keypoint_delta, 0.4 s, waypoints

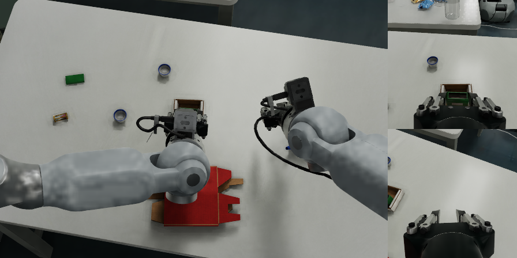R 169 1105 509, -15 82 55, 96 -1 27, 31. L -11 1154 524, 5 70 71, 100 0 -8, 40. Camera 1204, 0 92 38, 100 0 0

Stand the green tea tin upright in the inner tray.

R500500500495499500504499502 L500513501488501501510500500
